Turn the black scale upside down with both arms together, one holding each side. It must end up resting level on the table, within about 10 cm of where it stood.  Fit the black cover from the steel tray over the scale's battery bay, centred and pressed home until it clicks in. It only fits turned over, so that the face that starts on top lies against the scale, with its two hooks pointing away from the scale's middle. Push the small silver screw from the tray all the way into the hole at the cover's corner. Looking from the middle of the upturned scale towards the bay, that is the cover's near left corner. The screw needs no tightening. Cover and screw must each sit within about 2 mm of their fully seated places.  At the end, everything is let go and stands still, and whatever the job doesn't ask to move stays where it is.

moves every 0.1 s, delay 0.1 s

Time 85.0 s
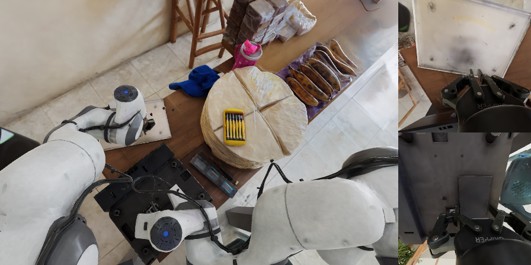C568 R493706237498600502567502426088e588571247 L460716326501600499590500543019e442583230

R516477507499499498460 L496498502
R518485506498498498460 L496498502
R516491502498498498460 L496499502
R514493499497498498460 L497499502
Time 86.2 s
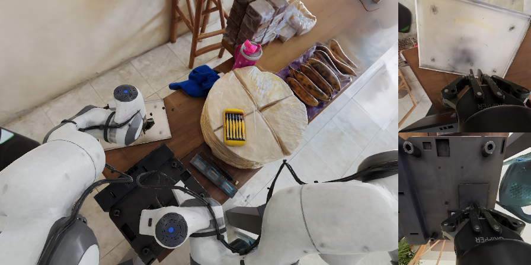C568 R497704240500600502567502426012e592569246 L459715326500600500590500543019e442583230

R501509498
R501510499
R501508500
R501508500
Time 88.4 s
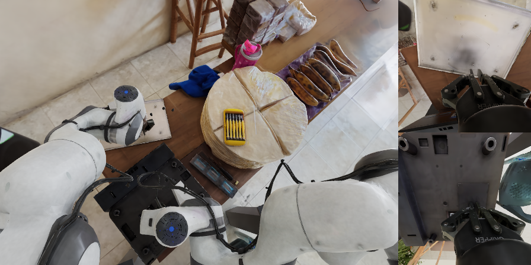C568 R497705239499600502567502426012e591569246 L459718325500600498590501544019e442584231

R501451502499500500500 L499520500
R503442506499503499500 L499516501
R505442508499505499500 L499513502
R506447508498506499500 L500511502
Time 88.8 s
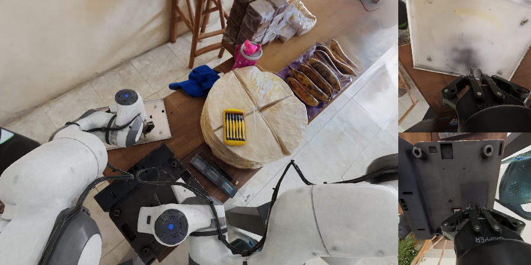C568 R495697242499600502565502424012e595567244 L459722325501600498590501544019e442586233

R507462504498504499500 L500509502
R506469503497504499500 L500507502
R506474501497504498500 L499506502
R505475501497504498500 L499505502
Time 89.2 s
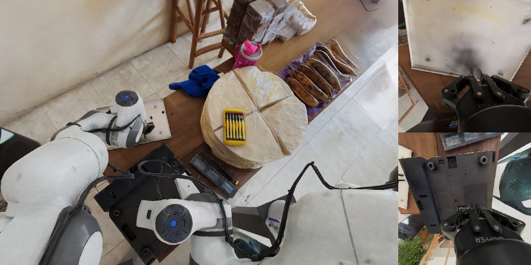C568 R496688245498600503560504420012e601565241 L459724325501600498590500544019e442587234

R504474501497504498500 L499505503
R504475500497504499500 L499504501
R504475499497504499500 L499504500
R505476499497504499500 L499502499
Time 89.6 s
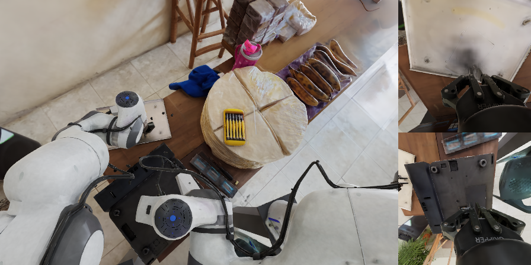C568 R496685247498600503558503419012e602564241 L459725325500600499590500544019e442587234

R505476499497504499500
R505477498497504499500
R505480497497503498500
R505482495497503498500
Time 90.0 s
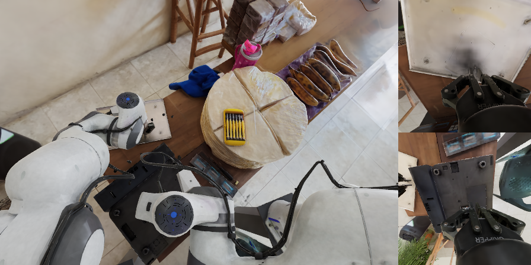C568 R496682249498600503556503417012e603564240 L459725325500600499590500544019e442588234

R505484494497502498500
R504485494497502499500
R504485494497502499500
R504485494497502499500
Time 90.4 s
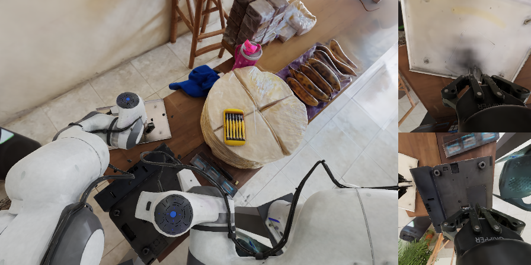C568 R496682249499600503555503417012e604564240 L459725325500600499590500544019e442588234

R504486495
R503490497
R502495498
hold
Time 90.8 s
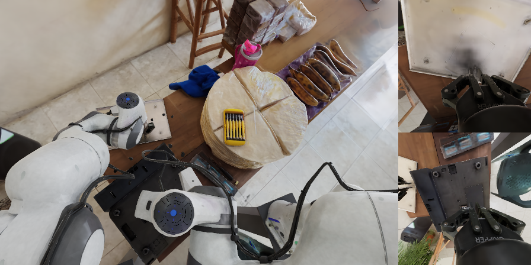C568 R497678248500600501553501415012e605563239 L459725325500600499590500544019e442588234

R501503499
R500504500
R500504500
R500504500
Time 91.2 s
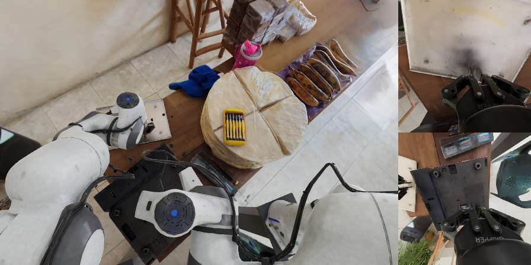C568 R497677248499600501554501416012e606563238 L459725325500600499590500544019e442588234

R500504499
R500504499
R499503499
R498502499
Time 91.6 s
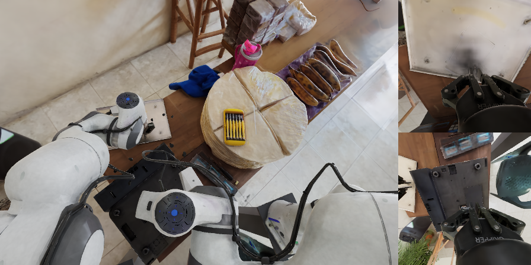C568 R497678247500600501554501416012e606563238 L459725325500600499590500544019e442587234

R498502500
R498501500
R498501500
R497500500
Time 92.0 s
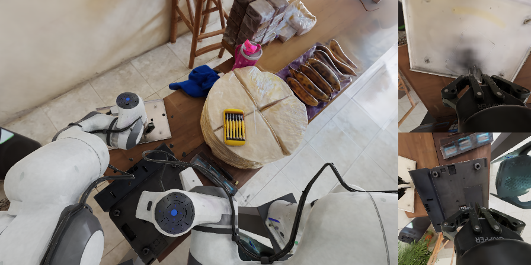C568 R498678247500600500554500416012e606563238 L459725325500600499590500544019e442587234

R497500500
R498499500
hold
hold
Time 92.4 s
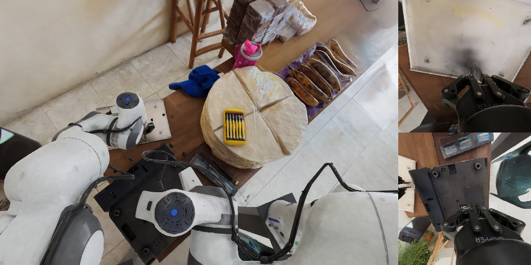C568 R497678247500600500554500416012e606563238 L459725325500600499590500544019e442587234

hold
L500501501500500499494
L500501502500500499494
L500502502500500499494
L501504502
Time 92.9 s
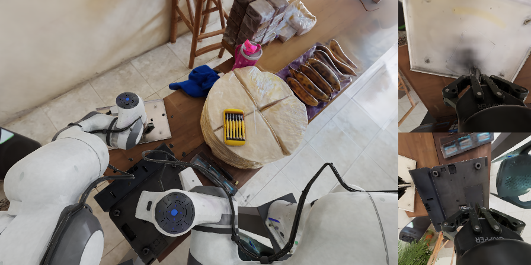C568 R497678247500600500554500416012e606563238 L458725325500600499590500544013e442587234

L502505502
L502506502
L502507502
L502507502
L502508502
L502508503
L502508503
L502507504
L502507504
L502507504
L502507504
L502507504
L501506504
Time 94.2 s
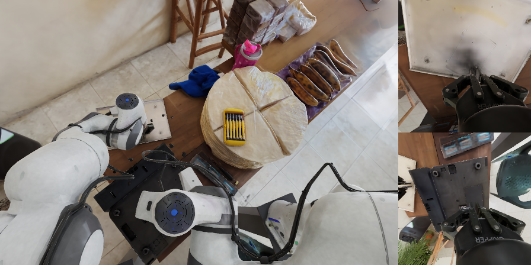C568 R497678247500600500554500416012e606563238 L458726325500600499590500544013e442587234

L501504504
L501502504
L501502503
L501502503
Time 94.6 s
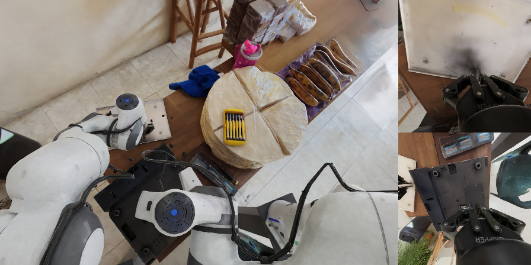C568 R497678247500600500554501416012e606563238 L459726325500600500590500544013e442588235

L501502501
L501502500
L500502499
L500502499
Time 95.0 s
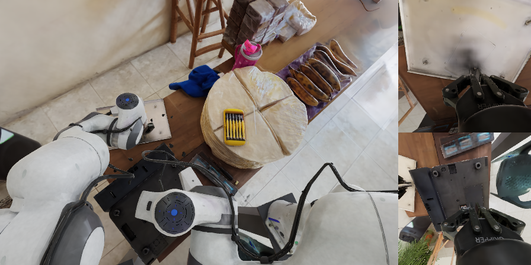C568 R497678247500600500554501416012e606563238 L459726326500600500590500544013e442588235

L500502499
L500502499
L500502499
L500502499
L500502499
L500502499
hold
L500501499
L500501499499501500486
L500501499499501500486
L500501499499501500487
L500501498
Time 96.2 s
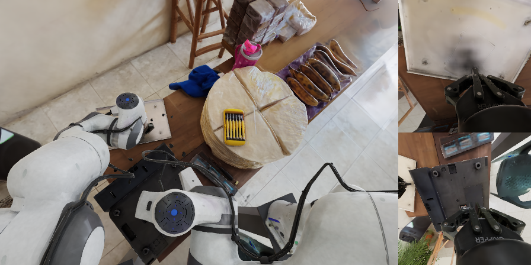C568 R497678247500600500554501416012e606563238 L459726326500600500590500544000e442588235

L500501498
L500501498
L500501498
L500501498
L500501498
L500501498
L500501498
L500501498
L500501498
L500501498
L500501498
L500501498
L500501498
L500501498
L500501498
L500501498
L500501498
L500501498
L500501498
L500490498
L500479498
L500464498
L500449498
L501437497
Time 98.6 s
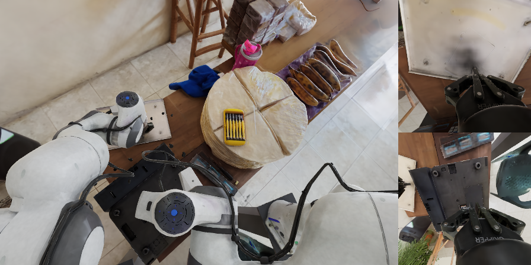C568 R497678247500600500554500416012e606563238 L458725327500600499590500543001e441588235

L501441494
L502454492500477500499
L503470490500453499499
L503481489500435500499
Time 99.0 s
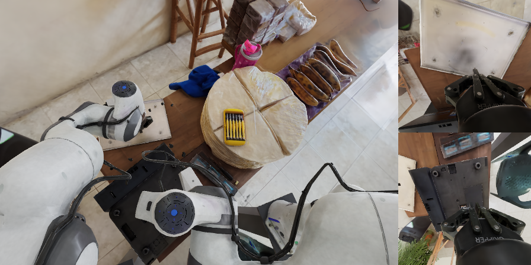C568 R497678247500600500554500416012e606563238 L458713328500600499585500552001e442584231

L503486489500427500499
L503486489500424501499
L504484491501422501499
L503482492502422501499
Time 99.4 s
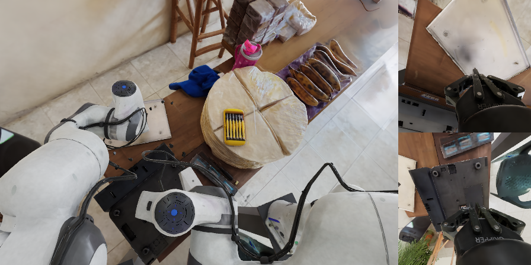C568 R497678247500600500554500416012e606563238 L459714328500600498529502596001e445583230

L503481492502421500499
L503480493502421500499
L503480493503421500499
L503480493503421500499
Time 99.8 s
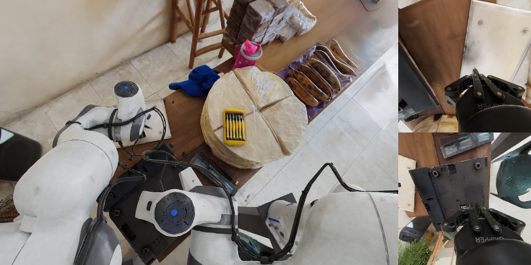C568 R497678247500600500554500416012e606563238 L459714328500600498452501588001e450583230

L504480493503421500499
L505481493502421499499
L505482492502421499499e510488485
L504483492502421499499e509489486
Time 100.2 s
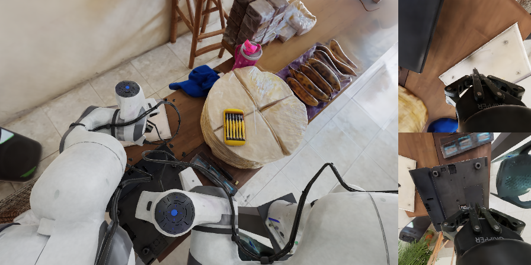C568 R497678247500600500554500416012e606563238 L459713329499600500403499526001e455583229

L504484492501421498499
L503484492501420498499
L504485492501420498499
L506473491498441492499
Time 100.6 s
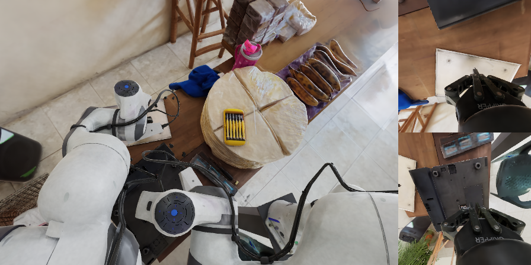C568 R497678247500600500554500416012e606563238 L458712329499600500414499449001e457583228

L509461490496461486499
L510449486495477480499
L510437483495483477499
L513432478495486475499
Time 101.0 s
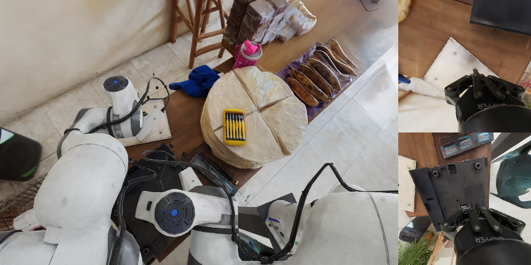C568 R497678247500600500554500416012e606563238 L459708327510599496442503419001e457582227

L518431473496488474499
L518445477498492480499
L520450472498493481499
L523452467498492480499
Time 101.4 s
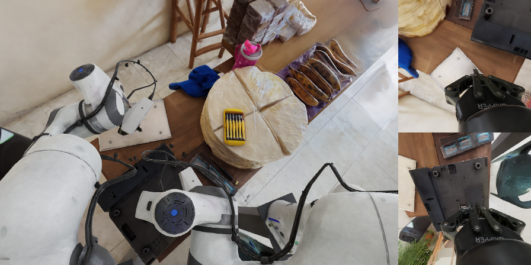C568 R497678247500600500554500416012e606563238 L461694323531595493453509412000e451576221

L522459469498493482499
L521456465498493481499
L522454461498492479499
L520459465499493482499
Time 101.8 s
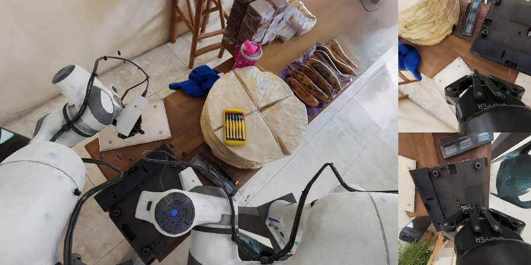C568 R497678247500600500554500416012e606563238 L465686318546589492461512409000e448573216

R500490510500505500500 L521459461499493481499
R500479520500510500500 L525459457498492479499
R499479519500509500500 L522465463499493482499
R499473523500511500500 L522468460499492481499
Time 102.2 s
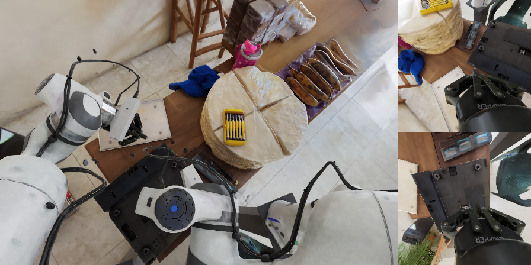C568 R497676250500600500550500413012e607563238 L469680310560580493470514406000e445569210

R500471526500513500500 L524469457499491479499
R500468530500515500500 L527472452498490476499
R499465534500516501500 L527475448497490475499
R498467534499516501500 L525479448497489474499
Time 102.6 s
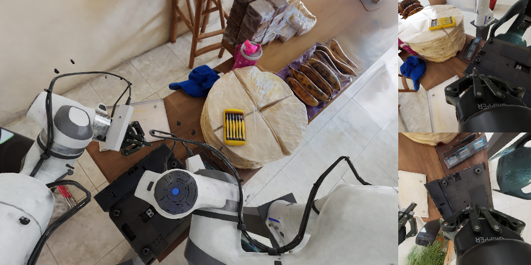C568 R497667257500600501538501408012e609563238 L475676301574567495481515403000e443567205

R497469534499516500500 L524482450497489474499
R492480531499513500500 L523485453497488474499
R487490528499510500500 L522486456497488474499
R483503523499506500500 L520486460497488474499
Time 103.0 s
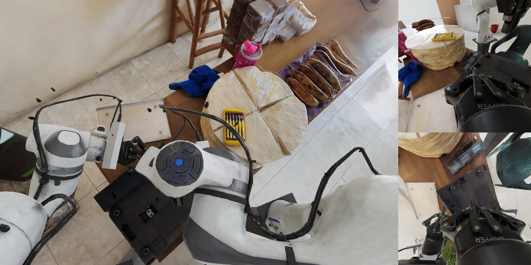C568 R497657266499600501524501403012e610562238 L481677289588547500493512401000e441566201

R481512519499504499500 L518485464498488475499
R482515516 L512485474499490481499
R481517516 L510486480499491482499
R481517517 L508487485499491483499
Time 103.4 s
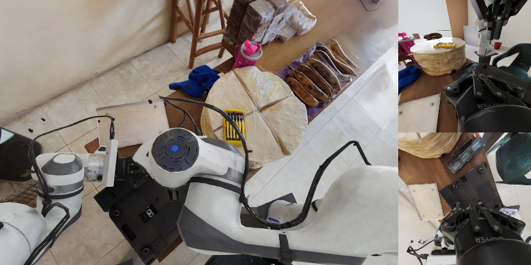C568 R495657269499600499519499402012e608563240 L486677280596528507505508400000e440566202

R482516518 L508488488499492483499
R485513517 L506491491499493487499
R485512517 L504491493499494488499
R486512517 L503489495499494488499
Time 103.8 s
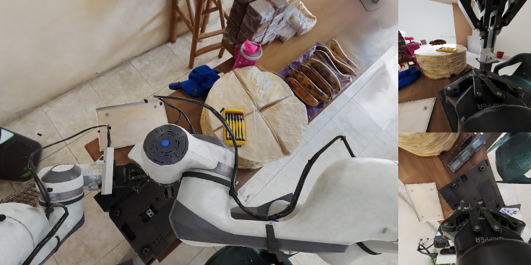C568 R492659270500600498519498402012e605564243 L487677277598516511511504401000e440567204

R485512517503499500500 L503488496500493487499
R484513517503499500500 L503489496500493487499
R484513517503500501500 L502490495500493488499
R486512515 L502490496500494491499
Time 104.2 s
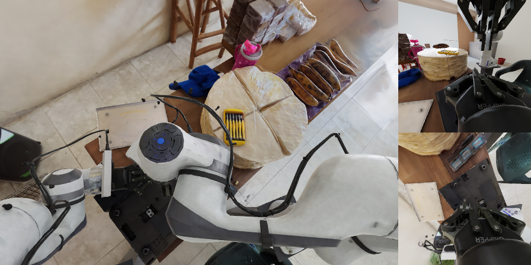C568 R491660271500600498519498402012e603564245 L488676276599507515515501401000e440568208

R488511514 L501489497501496494499
R489509513503499501500 L501488498501496496499
R490508513503499501500 L501486498501497496499
R490508513503499500500 L501486498502497496499
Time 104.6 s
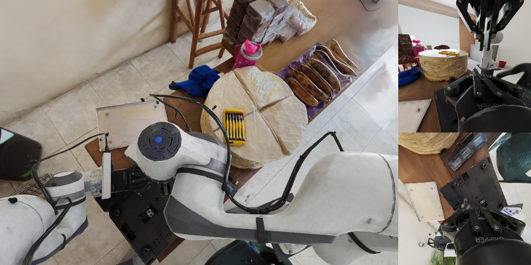C568 R490661272500600498518498402012e602565246 L488677276599504517517499401000e439570211

R491508511 L501488497501497497499
R493507507 L501491497
R495504503 L502493497
R498501499 L502493498
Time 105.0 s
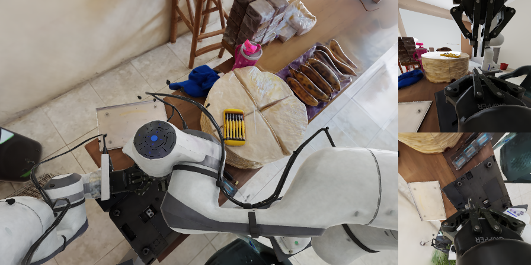C568 R488664276500600500519500402012e600566248 L488675276598500519519499402000e439569210

R500498498 L502494498
R502497497 L501497499
R503497498
R504498500 L501503501
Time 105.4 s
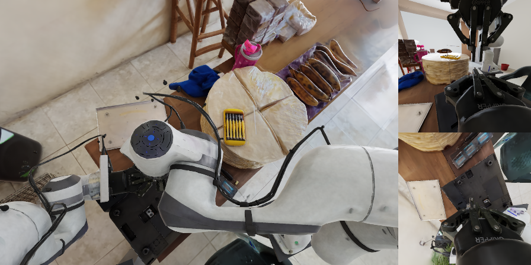C568 R486664275500600500519500402012e599566249 L488673275598499520520500402000e439568208

R505498501 L501504501
R505498501 L501504501
R504498500 L500503501
R504498499 L500502502
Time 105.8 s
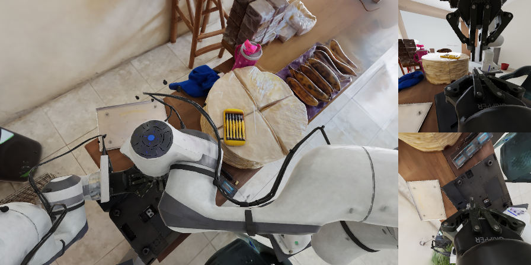C568 R486664275500600500519500402012e599566249 L488673275598500520520500402000e439568208

R504499499 L499501502
R504500499
R504501499
R504501499
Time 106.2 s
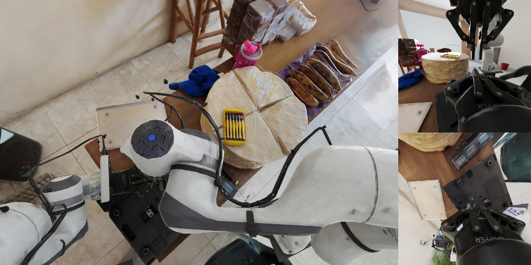C568 R486663275500600500519500402012e599566248 L488674275598500520520500402000e439568208

R503502499
R502501499
hold
hold
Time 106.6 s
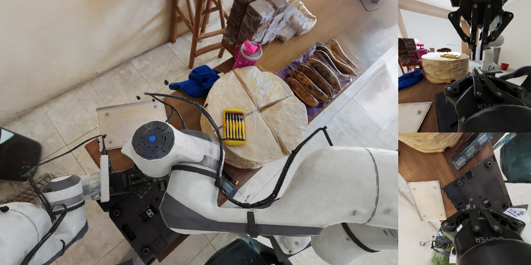C568 R487663275500600500519500402012e600566248 L488674275598500520520500402000e439568208

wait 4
R499506501
R498511502
R497511502
R495512503
R493513504
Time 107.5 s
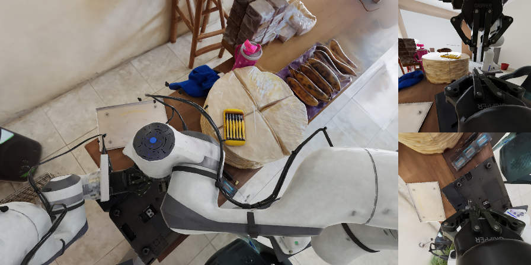C568 R489665275501600500519500402012e600566248 L488673276598500520520500402000e439568208

R493511505
R492512505
R492512505
R491513505
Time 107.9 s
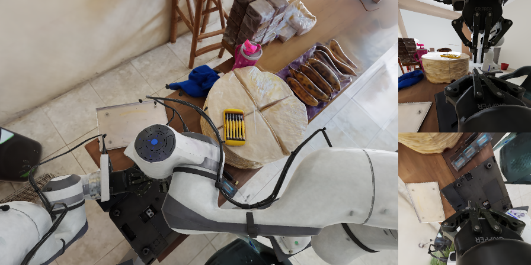C568 R489666275501600500519500402012e600566248 L488674276598501520520499402000e439568208

R491514505
R491514505
R491515505
R491512505
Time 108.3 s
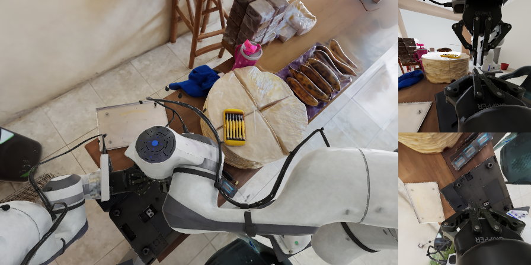C568 R489668275501600500520500402012e599566248 L488674276598501520520499402000e439568208

R491510505
R491508505
R491507505
R491507504
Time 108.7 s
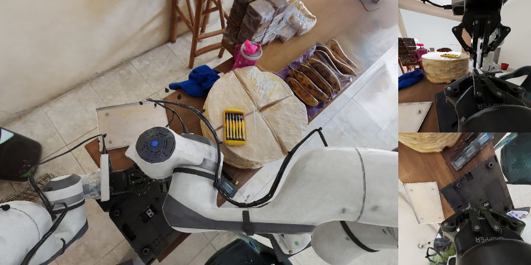C568 R489669275501600500520500402012e599566249 L488674276598501520520499402000e439568208

R492507503
R494505502
R496502501
R497499500
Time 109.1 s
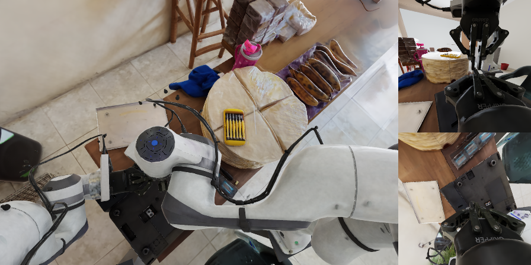C568 R487671276500600500519500402012e598567250 L488674276598501520520499402000e439568208

R497499500 L501498499
R497499500 L501498499
R497499500 L501498499
R498499500 L501499499
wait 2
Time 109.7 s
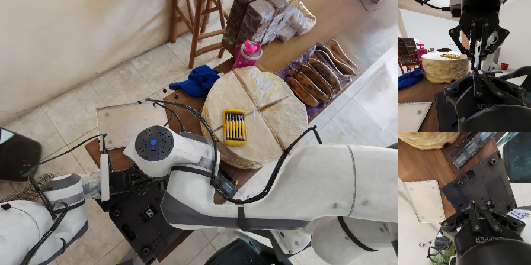C568 R486671276500600500519500402012e597567250 L488674276598500519519499402000e439569208

R502501499
R503501498
R503501498
R503498498
R503495499
R503494499
R503494499
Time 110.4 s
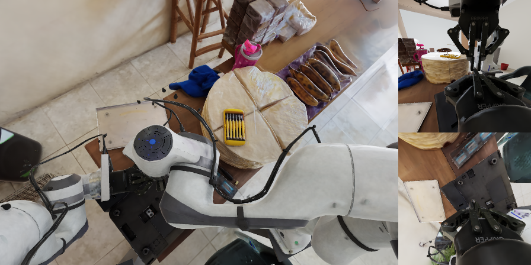C568 R486671276500600500519500402012e597567250 L488674276598500519519499402000e439569208

R503494499
R503494500
R503496500
R502498500
R502500500
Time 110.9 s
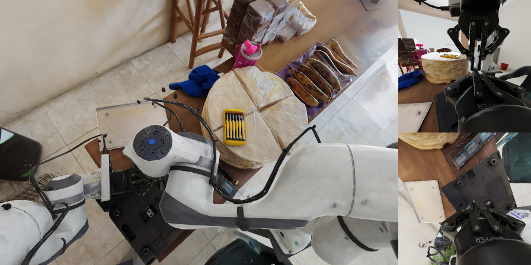C568 R486671276500600500519500402012e597567250 L489674276598500519519500402000e439569208

R502502500
R502502500
R502502500
R502502499
R502502499
R502502499
R502502499
R502502500
R501501500
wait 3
R500500500500500501488
R500500500500500501488
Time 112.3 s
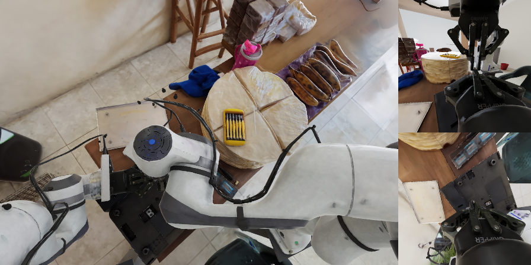C568 R487671276501600500519500402012e597567250 L489674275598501519519499402000e439569208

R500500500500500501488
L500498499
L500498499
L500497499
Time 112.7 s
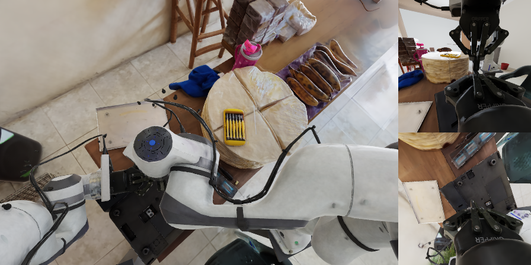C568 R487671276500600500519500402003e597567250 L488675276598501520520500402000e439569208

L500497499
L500497499
L500497499
L500497499
L500497499
